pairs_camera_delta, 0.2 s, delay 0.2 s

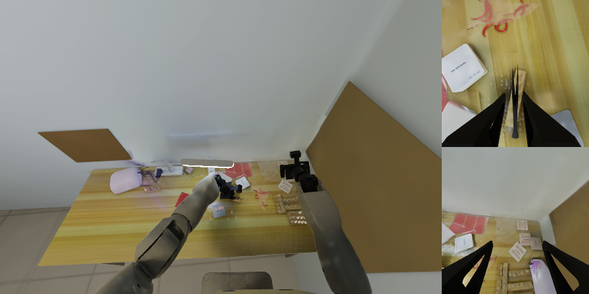R 367 97 820, 8 -26 96, 98 -15 -13, 89. L 74 310 971, 52 60 61, -15 76 -63, 31. Base. Camera 978, -4 -64 -77

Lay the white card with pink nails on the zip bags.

R: position x=+0 y=+0 z=+0 | L: position x=-25 y=-3 z=-25 rotation rx=+0.7 ry=-4.6 rz=-5.2 grip=+33 | base forward=+0 left=+0 turn_left=+0.0
